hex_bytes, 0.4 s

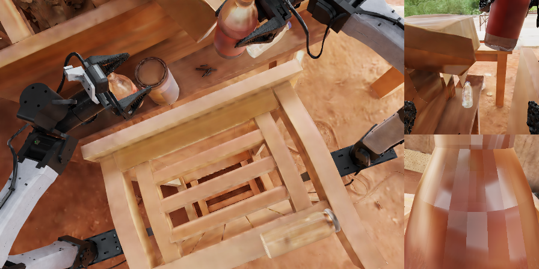R 14 453 320, -85 1 -53, -53 -19 83, 69. L -192 534 275, 82 4 57, 56 6 -82, 93. Camera 890, -9 97 25, 100 9 0

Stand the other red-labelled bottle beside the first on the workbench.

87D8B8C778BA7AD79D7028209238757B27AA855008
